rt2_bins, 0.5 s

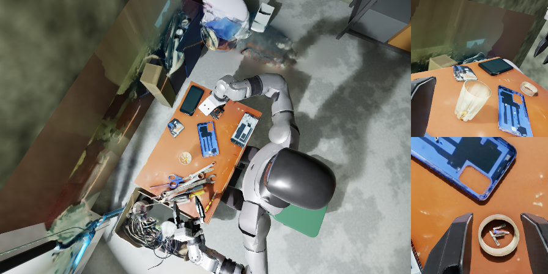R 272 -166 128, 11 32 -94, 94 -33 0, 30. L 201 193 191, 65 -76 -1, -71 -62 34, 78. Camera 173 94 933, 9 -19 -98, -90 -44 0

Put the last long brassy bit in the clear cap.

1 128 128 128 128 128 128 160 128 128 128 128 128 128 10
